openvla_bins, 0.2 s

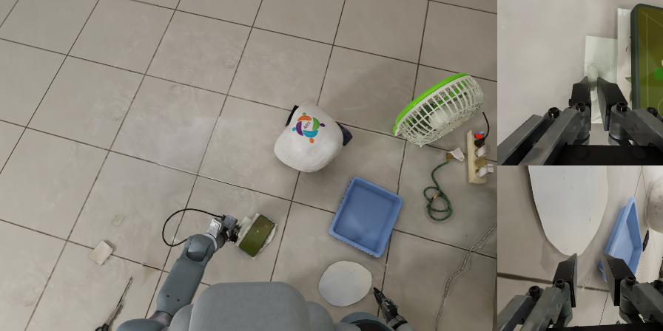R 463 462 1372, -28 -50 82, -22 -80 -56, 26. L -38 248 1521, 43 -10 90, 84 40 -36, 9. Camera 1518, -2 -36 -93

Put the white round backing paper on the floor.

104 113 124 124 133 118 64 128 128 128 128 128 128 0
